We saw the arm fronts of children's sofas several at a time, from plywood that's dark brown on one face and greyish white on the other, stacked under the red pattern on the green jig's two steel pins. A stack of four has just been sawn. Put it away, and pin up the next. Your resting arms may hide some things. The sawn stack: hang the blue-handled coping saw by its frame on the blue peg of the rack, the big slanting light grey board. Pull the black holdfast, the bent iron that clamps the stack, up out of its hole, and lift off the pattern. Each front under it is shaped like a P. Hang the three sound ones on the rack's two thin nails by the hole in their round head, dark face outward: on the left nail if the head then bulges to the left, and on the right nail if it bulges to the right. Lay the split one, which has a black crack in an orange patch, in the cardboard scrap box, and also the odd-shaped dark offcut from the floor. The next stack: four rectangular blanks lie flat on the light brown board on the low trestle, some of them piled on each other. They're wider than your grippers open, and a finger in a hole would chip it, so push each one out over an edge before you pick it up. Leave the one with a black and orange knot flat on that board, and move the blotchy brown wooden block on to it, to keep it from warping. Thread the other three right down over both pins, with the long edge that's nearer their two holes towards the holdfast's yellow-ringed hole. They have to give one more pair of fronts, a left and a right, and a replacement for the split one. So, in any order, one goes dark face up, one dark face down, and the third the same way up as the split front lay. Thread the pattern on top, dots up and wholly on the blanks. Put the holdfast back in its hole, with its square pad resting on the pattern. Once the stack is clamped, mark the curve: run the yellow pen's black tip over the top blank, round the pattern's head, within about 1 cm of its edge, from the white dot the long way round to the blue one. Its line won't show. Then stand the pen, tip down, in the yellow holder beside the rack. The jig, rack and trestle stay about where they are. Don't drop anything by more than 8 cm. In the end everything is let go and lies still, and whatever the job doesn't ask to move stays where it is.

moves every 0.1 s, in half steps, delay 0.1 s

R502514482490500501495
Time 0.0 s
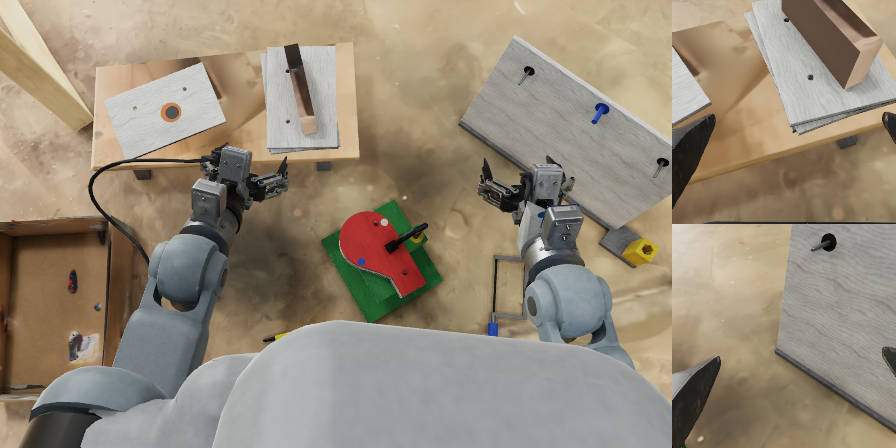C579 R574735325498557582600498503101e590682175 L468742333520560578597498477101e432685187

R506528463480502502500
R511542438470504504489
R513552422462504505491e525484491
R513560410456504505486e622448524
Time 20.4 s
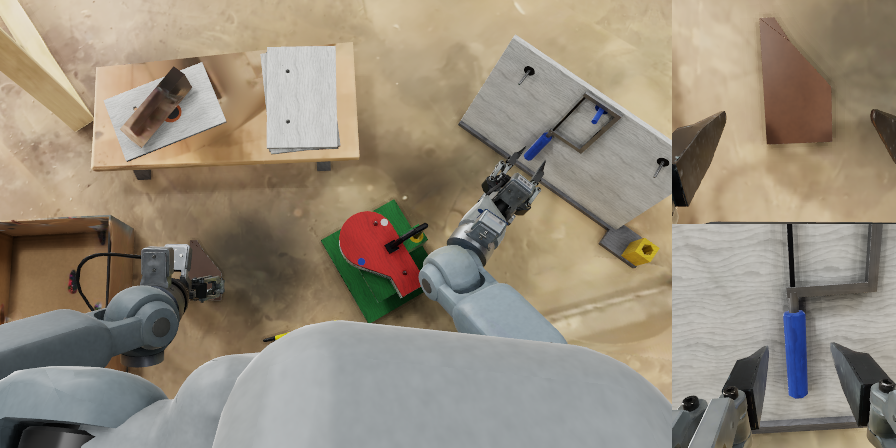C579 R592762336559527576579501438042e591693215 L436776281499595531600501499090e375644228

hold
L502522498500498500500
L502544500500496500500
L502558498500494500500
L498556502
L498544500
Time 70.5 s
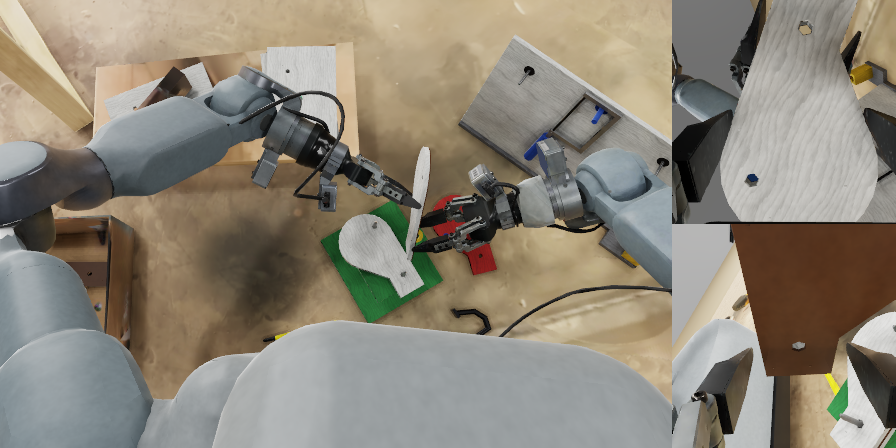C579 R531730290407530477505571570048e632657241 L534721304588519457501591541083e409658285

R496500498500500500460
R498500498500500500460
R498500498500500500460
hold
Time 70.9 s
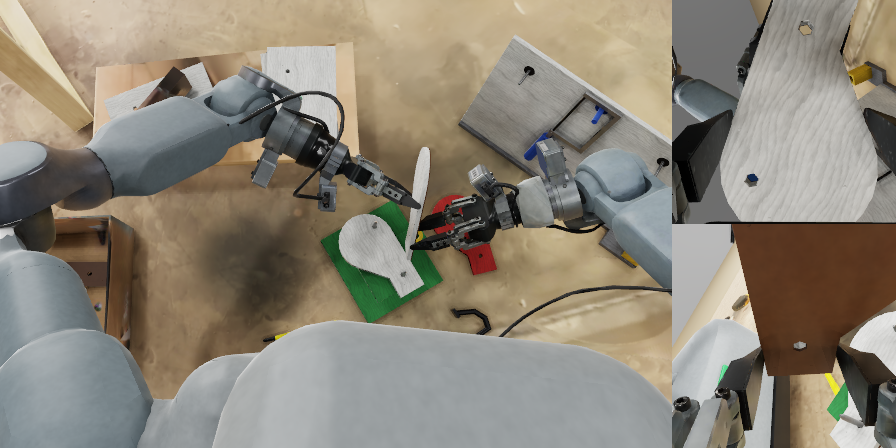C579 R530730290407530477505571570048e632657240 L534722304588519457500591541082e409658285

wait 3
L502498500500500498519
L502498500500500498519
L502498500500500500517
L496504498500500502506
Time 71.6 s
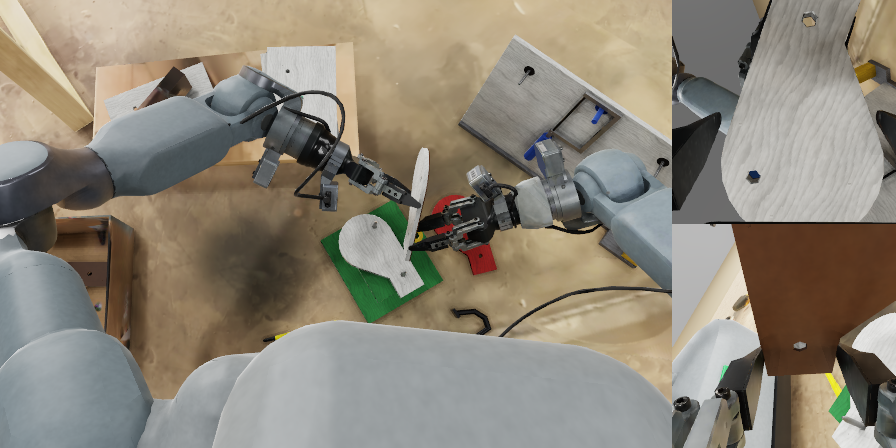C579 R530730289407530477505571571048e632657240 L535721304588518457501591541100e409659285

L496504498
L496504500
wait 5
R517506506500510496490 L477496511
R533510510499522494490 L454490522498498500500
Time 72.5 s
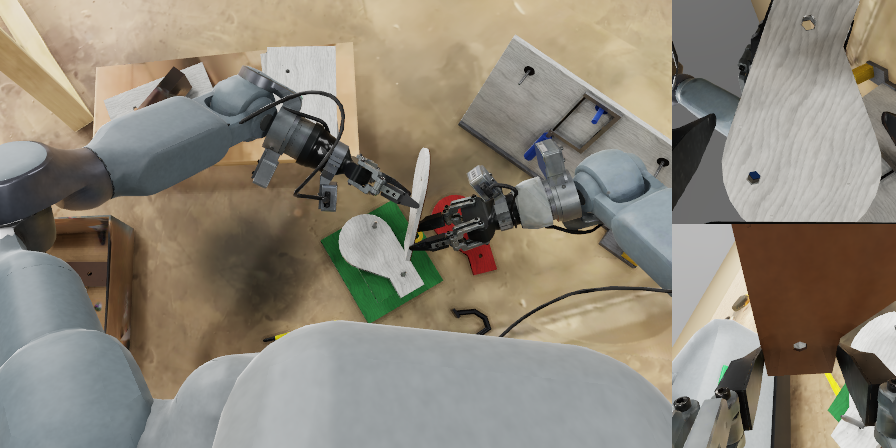C579 R531730290407530479507571570048e634655238 L533721304588518456502592540100e409658284

R560520515499536488490 L462488535486490500500
R573524517498546484490 L486486532474484499500e495488505
R585526518498552480490 L523490521460476499500e504502502
R587526516496554480490 L544496515450474500500
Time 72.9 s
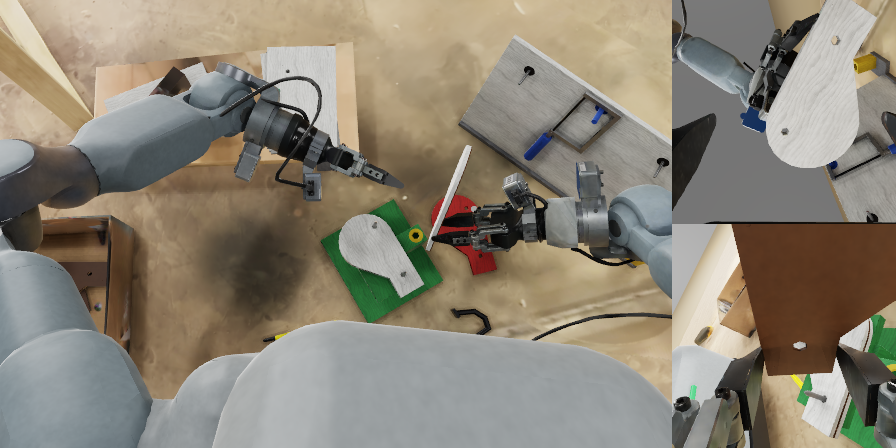C579 R548736296411542514542569560048e641645224 L531718312594508468498598517100e407659282

R585526516496554482490 L563494508439468497500
R585528516498554482490 L574490511433462496500
R587528516498556480490 L575488505431464496500e506522485
R586526514496554480490 L579484501431466494500e509514495
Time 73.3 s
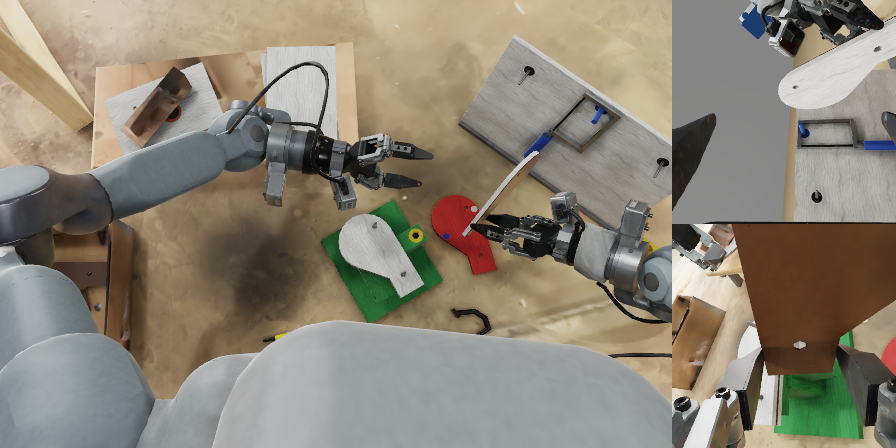C579 R564742300428553544569562538048e645635214 L543717316600497493501596473100e408664279

R582526514496554482490 L580490496431470496500
R585526516496554480490 L579492490429472494500
R584528514496554480490 L579496486427476493500
R585526516498556482490e496508482 L579498484424480491500
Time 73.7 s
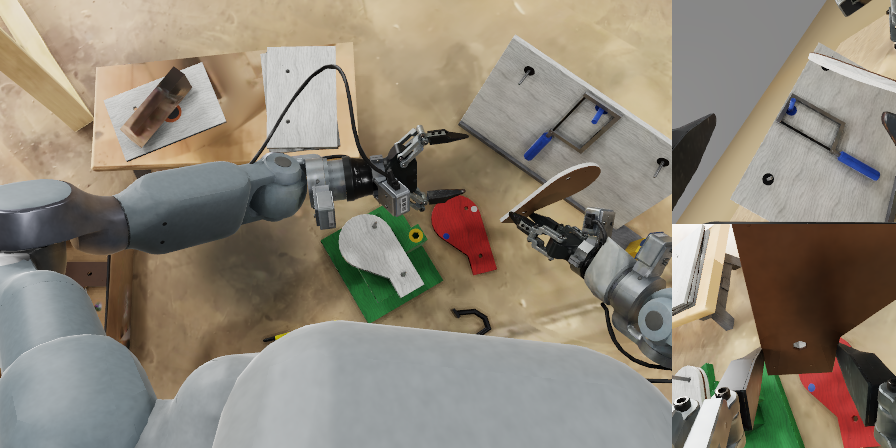C579 R583748305460563567586551504048e646630210 L558717318598498519515569429100e412669277

R582528514496556482490e492526485 L578500482424484489500
R581528516496556482490 L576502483424486487500
R581524522498554482490 L574504483424486487500
R581526522498554482490 L573504483424486487500e547546470
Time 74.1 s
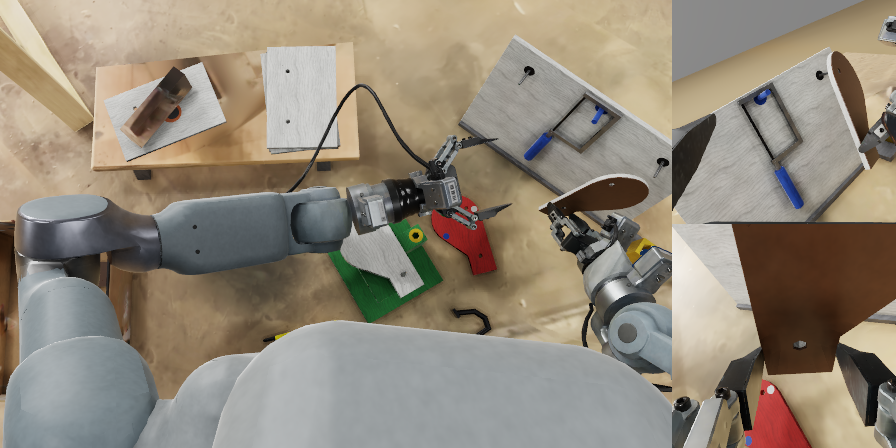C579 R602754308499568573586538466048e644637208 L573719316595505531530518406100e420676274

R577524521500550484490 L574504483424486487500e552548464
R569518522500544486490 L573504487424486485500
R554514516499532488490 L573502487424486485500
R536506516501522492490e477544491 L571506491424484489500
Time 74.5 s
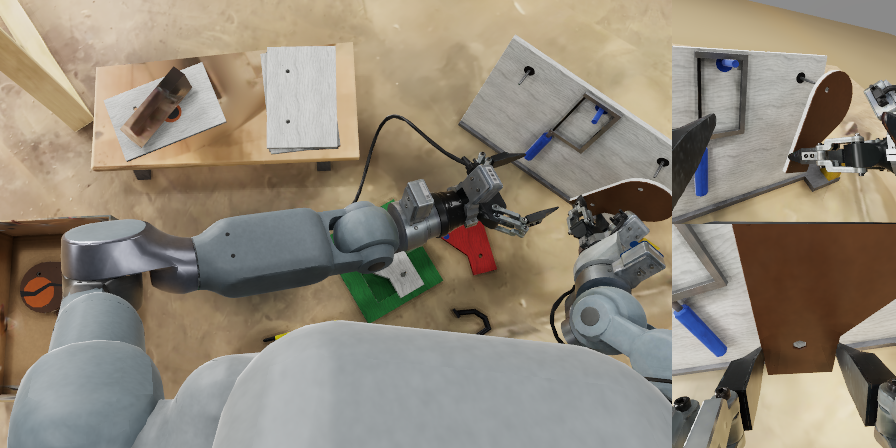C579 R615759312529567568574529440048e640648209 L587722313592516535539461416100e432685268

R519502508502512496490e484528484 L569506492426486489500
R508502499 L568504492428486487500
R506500499 L556506497439486491500e564528464
L548504496449490492500e557520471
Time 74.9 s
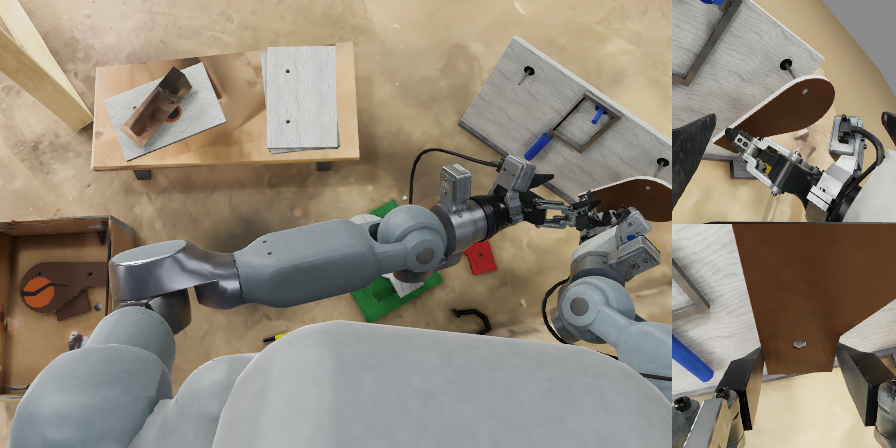C579 R618759313534566567572528436048e637653208 L602724310590529532541420456100e445691262

L532502500465492494500
Re494506485 L521504504477494497500
Re494506485 L512500499488498497500
L504498500
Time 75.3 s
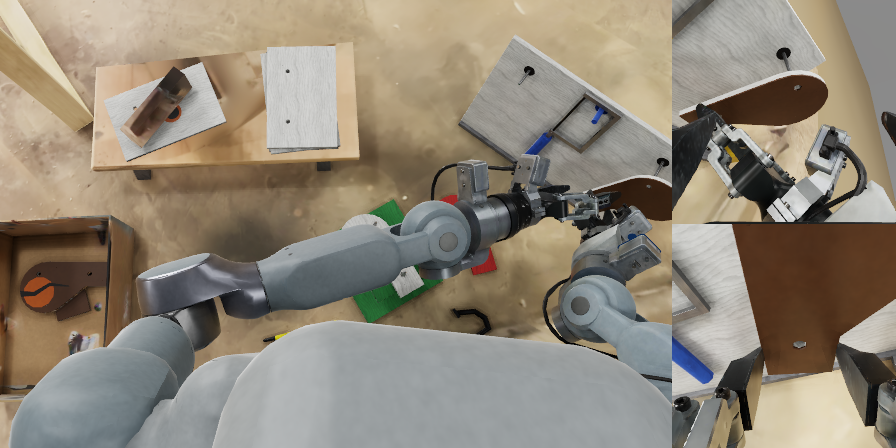C579 R618759313534566567572528436048e637653207 L606724310590531531540414469100e450693259

hold
hold
hold
R507504507
R510510517498502502490
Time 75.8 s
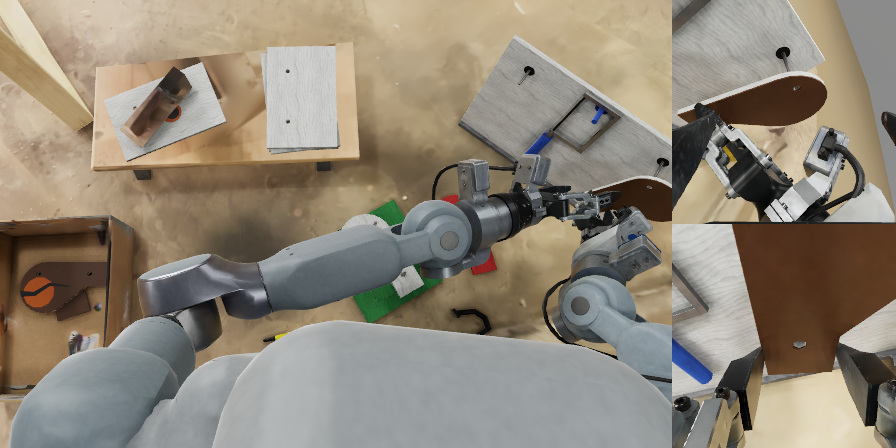C579 R618760313534566567572528436048e637654207 L606724310590531531540414469100e451693259

R508506515
R503498510
hold
hold
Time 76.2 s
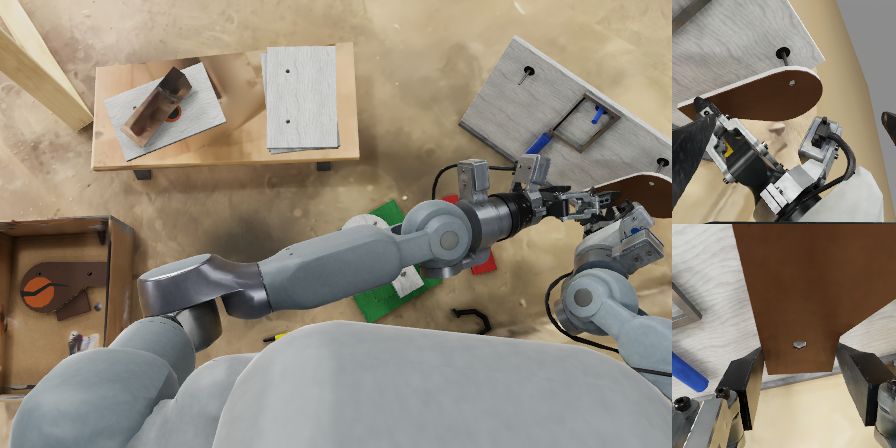C579 R620760315534567566571528435048e636654207 L606724310590531531540414469100e451693259

hold
R499500506
R503502508
R505502511
R508502513
R508502515
